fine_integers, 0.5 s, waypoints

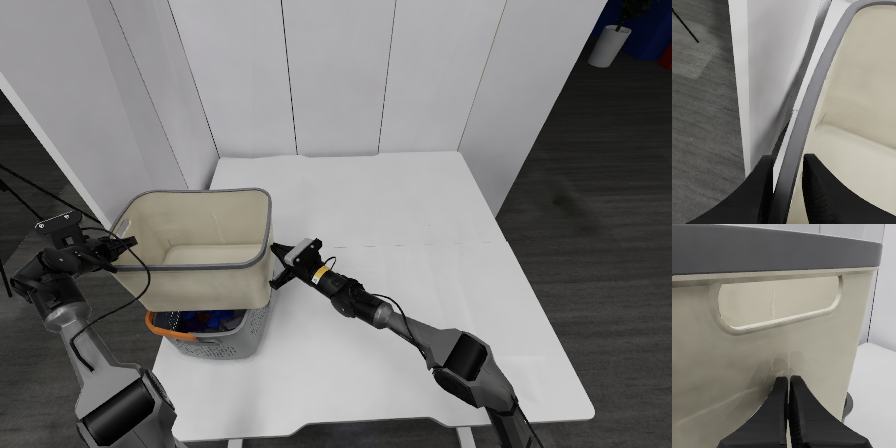R 447 194 325, 65 76 -2, 76 -65 0, 0. L 415 558 385, 75 17 -64, 32 -94 13, 16. Camera -73 72 968, 68 -3 -73, -5 -100 0
44675,19375,32478,-17354,-7927,-16944,0,41534,55762,38524,-27704,-5409,-13284,1586

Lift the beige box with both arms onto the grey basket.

44661,19389,32096,-17257,-8001,-16962,0,41763,55634,38220,-27782,-5337,-13491,0
